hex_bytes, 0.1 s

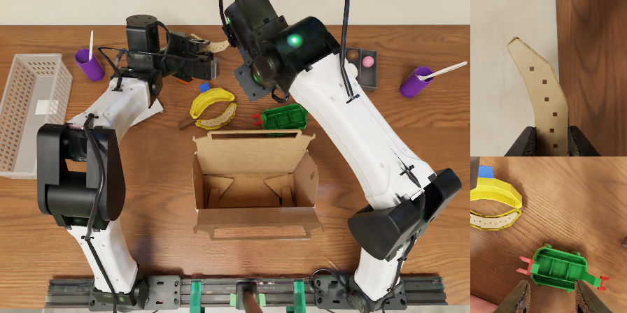R 56 539 359, -3 89 46, 84 -23 50, 31. L -68 622 494, 65 41 64, -2 85 -52, 23. Camera 788, 1 94 33, 100 -1 0

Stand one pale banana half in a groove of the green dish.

800800800800800800AC98297DE81186787A8A1FFF
